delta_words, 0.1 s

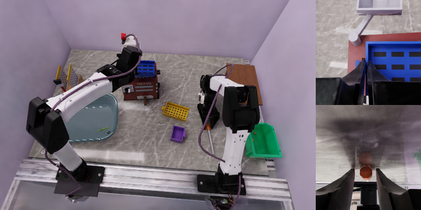R 256 837 357, 3 93 -36, 100 0 7, 33. L -129 621 560, -10 45 89, 99 11 6, 3. Camera 849, 1 87 50, 100 -1 0

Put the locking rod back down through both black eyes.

R close 33 L left 1 down 2 away 5 tipaway 0 close 3
